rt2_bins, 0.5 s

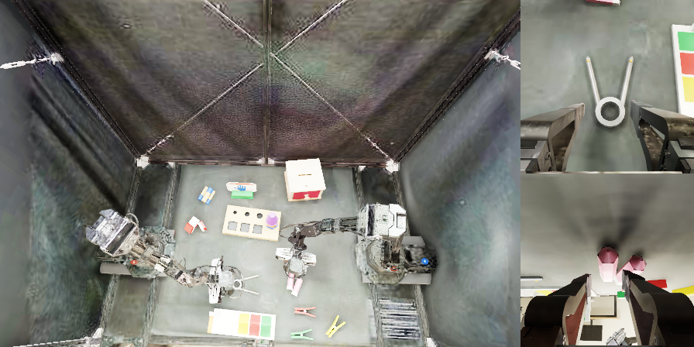R -72 -110 38, -65 11 -75, -16 -99 -1, 33. L -111 110 42, 2 -68 -74, -100 -3 1, 50. Camera -231 -4 1239, 44 2 -90, 3 -100 -1

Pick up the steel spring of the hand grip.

0 128 128 129 128 128 127 102 128 130 120 128 128 128 9
